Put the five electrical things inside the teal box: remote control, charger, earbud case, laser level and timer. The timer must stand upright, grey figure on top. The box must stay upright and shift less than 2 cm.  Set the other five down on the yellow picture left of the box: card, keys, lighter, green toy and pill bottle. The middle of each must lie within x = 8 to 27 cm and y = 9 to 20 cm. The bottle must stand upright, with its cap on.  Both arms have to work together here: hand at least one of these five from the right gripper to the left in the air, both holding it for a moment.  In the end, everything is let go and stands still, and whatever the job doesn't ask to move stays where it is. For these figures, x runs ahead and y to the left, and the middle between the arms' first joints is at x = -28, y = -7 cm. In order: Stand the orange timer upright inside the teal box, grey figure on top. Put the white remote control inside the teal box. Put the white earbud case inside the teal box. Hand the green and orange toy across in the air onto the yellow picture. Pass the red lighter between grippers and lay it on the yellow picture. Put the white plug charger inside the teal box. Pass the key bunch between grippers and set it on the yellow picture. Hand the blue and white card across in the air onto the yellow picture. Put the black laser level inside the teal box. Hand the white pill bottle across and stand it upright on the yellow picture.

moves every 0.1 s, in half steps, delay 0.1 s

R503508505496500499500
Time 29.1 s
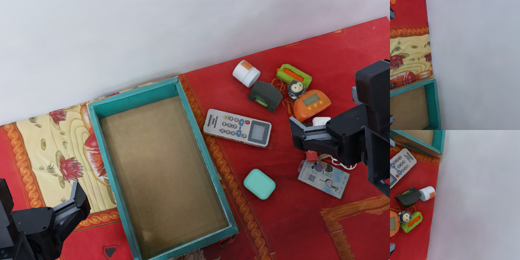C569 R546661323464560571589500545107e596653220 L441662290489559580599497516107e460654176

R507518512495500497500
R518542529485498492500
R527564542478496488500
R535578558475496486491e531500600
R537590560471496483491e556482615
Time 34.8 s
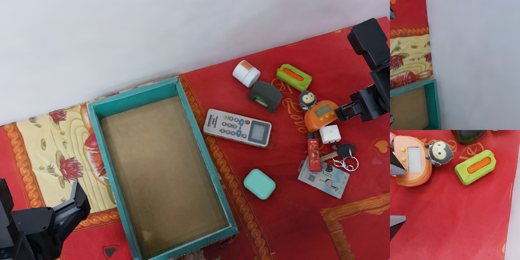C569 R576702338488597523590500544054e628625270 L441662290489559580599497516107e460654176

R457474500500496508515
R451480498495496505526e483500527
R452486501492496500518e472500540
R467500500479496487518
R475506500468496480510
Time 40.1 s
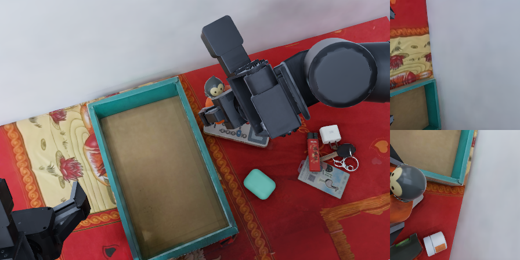C569 R508682331475589539585501553068e603612300 L441662290489559580599497516107e460654176

R376530486534496523490
R383548492532496522490
R391560500534496523490e422588458
R412576505530496520490e429586446
R428586509528498519490
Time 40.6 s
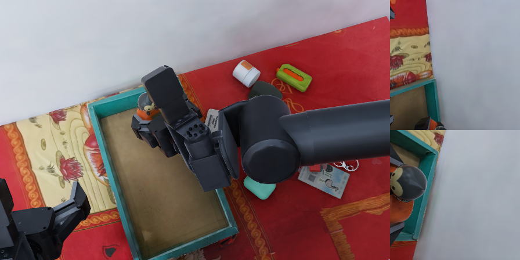C569 R478690332455563564582501557068e585629296 L441662290489559580599497516107e460654176

R453580517523500514490
R470578511518500511490
R484556515511500505490
R492546508504500501490
R494522507
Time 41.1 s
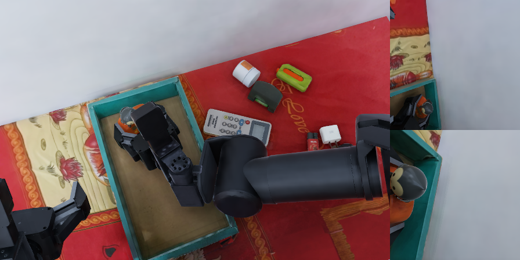C569 R467706336448546572581500558068e571641285 L441662290489559580599497516107e460654176

R499516504
R500506502500500500514
R498502500500500500513
R498500500500500500510
hold
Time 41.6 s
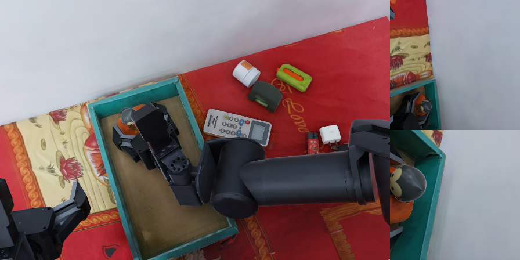C569 R467709337448546573581500558079e569642284 L441662290489559580599497516107e460654176

hold
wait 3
R503492497
R504484493
R515462479498494493500
R526444469493488488500
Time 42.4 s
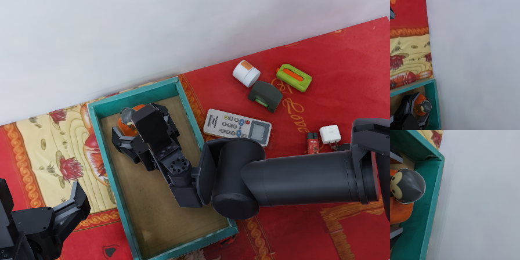C569 R468706334449548571581498559080e574639287 L441662290489559580599497516107e460654176

R547430458484478480500
R566426450480470472500
R592430461479466468500
R607440468477464466500e597414534
R622460489478466464500e588418519
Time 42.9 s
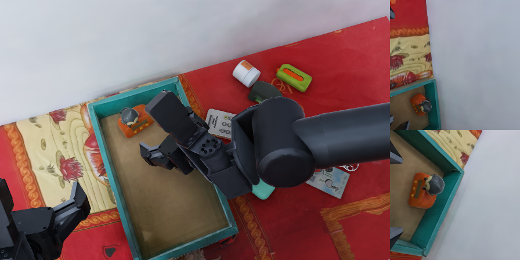C569 R485694323449571549564493576080e592624298 L441662290489559580599497516107e460654176

R625472502477466466500
R622494522478468464500
R613510536479470466500
R586530544483474469500
R563540552486478472500e471486518
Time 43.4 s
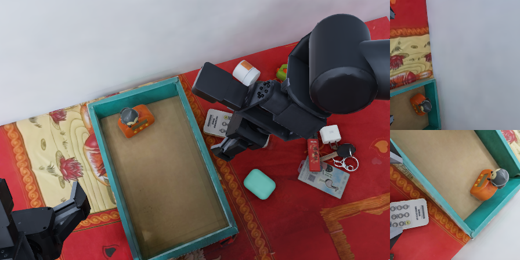C569 R515693324465592516535497594080e605607302 L441662290489559580599497516107e460654176

R529534534490484481500e466500514
R511522523494494490500
R502510511
R503504505
hold
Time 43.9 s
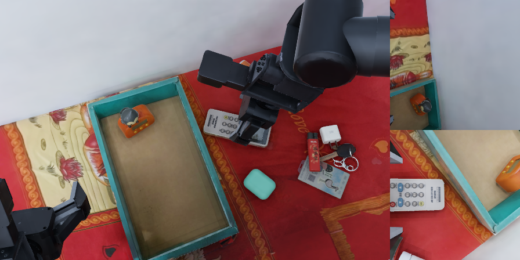C569 R521699331475597507526500597080e599606305 L441662290489559580599497516107e460654176

hold
R500508500
R500518500
R498536500
R499550498498498500500
R499548496
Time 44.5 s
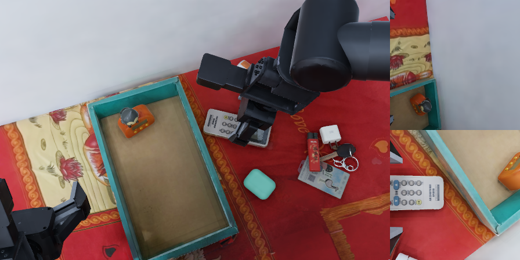C569 R520703332475596508525499597080e598607305 L441662290489559580599497516107e460654176

R499540498
R499526498
R501518496
R500508498500500500488
R500502498500500500488
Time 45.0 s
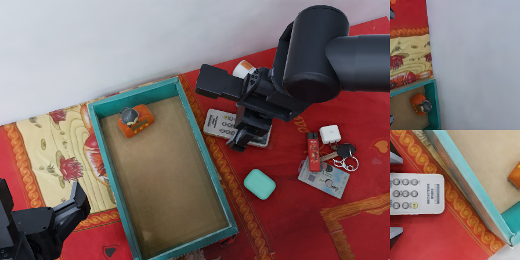C569 R520711331475597507525500597077e595610304 L441662290489559580599497516107e460654176

R500502500500500500464
R500502500500500500470
R498502500500500500481
R500502498500500500489
R500502498500500500488
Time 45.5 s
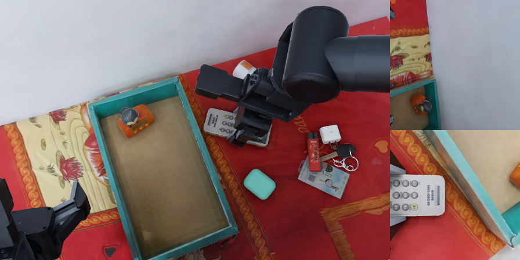C569 R520711331475597507525500597053e596610304 L441662290489559580599497516107e460654176

R500502498500500500488
R500488498
R500474498
R498440501
R497414505
R488402505503496505490
R483402502504492507490
